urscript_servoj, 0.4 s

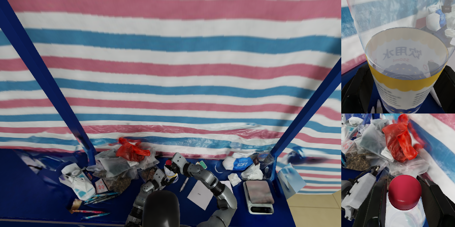R joints -64 -48 18 -17 63 55 16, 338 -7 241, 49 78 -39, 85 -52 1, 32. L joints -30 15 -15 -2 -13 21 -31, 343 -21 110, 59 -79 -17, -80 -61 2, 60. Camera -93 -28 1095, 67 0 -74, -3 -100 -2
servoj([-1.1198, -0.8417, 0.3213, -0.3013, 1.1050, 0.9682, 0.2850]) # right
rq_move(156) # right
servoj([-0.5263, 0.2594, -0.2532, -0.0336, -0.2219, 0.3749, -0.5474]) # left
rq_move(67) # left

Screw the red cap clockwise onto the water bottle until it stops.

servoj([-1.1193, -0.8397, 0.3143, -0.3093, 1.1134, 0.9746, 0.2688]) # right
rq_move(255) # right
servoj([-0.5161, 0.2534, -0.2537, -0.0543, -0.2166, 0.3840, -0.5238]) # left
rq_move(195) # left
